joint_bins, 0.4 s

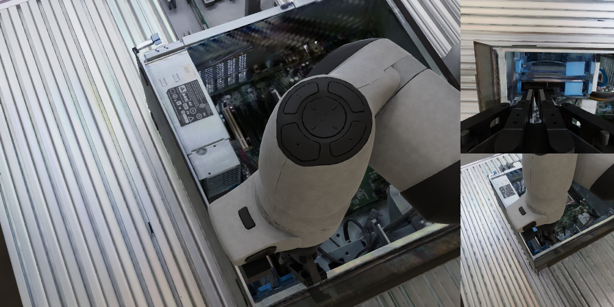R joints 8 -1 -2 -135 0 133 -27, 495 58 199, 0 0 -100, -20 -98 0, 8. Camera 673 184 891, -26 -36 -90, -80 59 0

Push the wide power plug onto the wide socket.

128 132 128 126 128 134 128 24
